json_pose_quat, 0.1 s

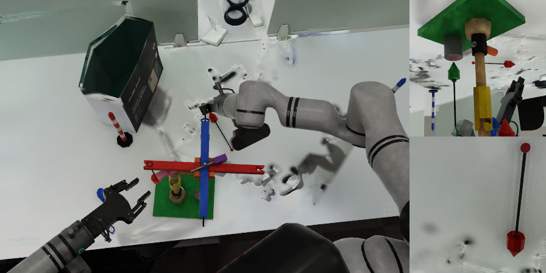R 496 -226 72, 50 -6 -86, 10 99 -1, 34. L 357 64 210, 17 -94 -30, 98 16 6, 34. Camera 124 49 1017, 30 -20 -93, -57 -82 0
{"right": {"position": [0.496, -0.226, 0.072], "rotation": [0.263, 0.049, 0.963, -0.019], "gripper": 0.034}, "left": {"position": [0.357, 0.064, 0.210], "rotation": [0.467, 0.535, 0.603, -0.364], "gripper": 0.034}}

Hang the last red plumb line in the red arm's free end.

{"right": {"position": [0.473, -0.224, 0.051], "rotation": [0.259, 0.049, 0.965, -0.018], "gripper": 0.035}, "left": {"rotation": [0.467, 0.535, 0.603, -0.363], "gripper": 0.035}}
